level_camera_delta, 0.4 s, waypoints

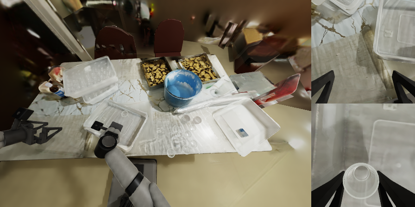R -282 578 91, -44 89 15, 33 0 94, 47. L -529 434 94, 16 85 51, 96 0 -28, 89. Base. Camera 621, -2 89 45, 100 2 0

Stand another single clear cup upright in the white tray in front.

R500500500500500500515 L500500500500500500501 B500500500
